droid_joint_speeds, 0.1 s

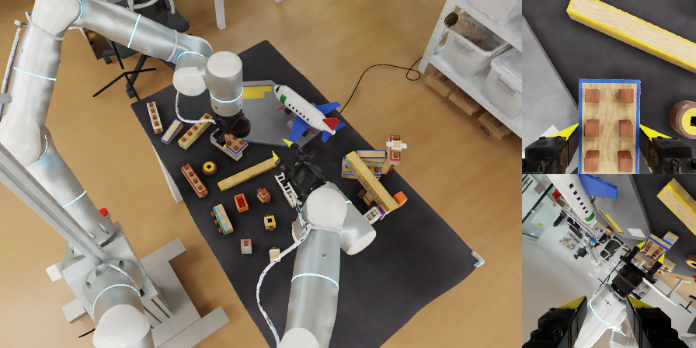R joints -20 -47 35 91 29 44 36, 623 -69 217, 0 100 0, -77 0 -64, 46. L joints -9 -43 4 95 49 27 34, 562 150 51, -1 2 -100, -96 -29 1, 63. Camera 181 -611 1260, 28 41 -87, 83 -56 0

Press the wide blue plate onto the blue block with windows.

[0.00, 0.00, 0.00, 0.00, 0.00, 0.00, 0.00, 0.45, -0.13, 0.55, -0.07, 0.25, -0.13, -0.29, 0.40, 0.73]
